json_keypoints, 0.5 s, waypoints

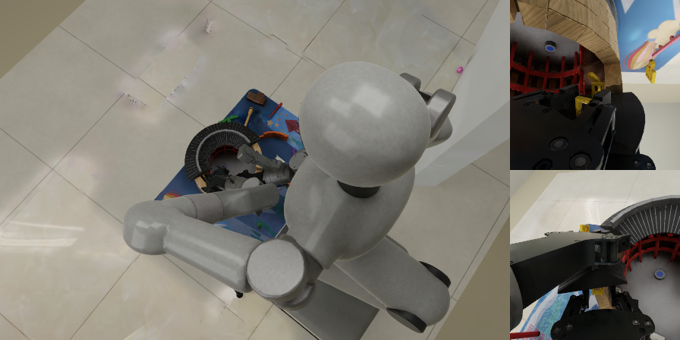R 293 60 145, 62 58 -53, 49 -81 -31, 27. L 363 86 165, 70 8 -71, -13 99 -1, 7. Camera 14 285 1431, 19 -23 -95, -78 -63 0
{"right": {"points": [218.8, -9.1, 207.9, 281.9, 79.5, 152.0, 305.0, 41.2, 137.3]}, "left": {"points": [278.9, 75.9, 249.7, 361.6, 99.1, 164.8, 365.1, 72.5, 165.2]}}

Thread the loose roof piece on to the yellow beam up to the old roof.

{"right": {"points": [218.4, -7.2, 207.6, 288.1, 70.4, 147.6, 298.0, 54.1, 141.3]}, "left": {"points": [277.4, 77.5, 247.8, 359.1, 99.7, 162.0, 362.2, 77.7, 162.2]}}
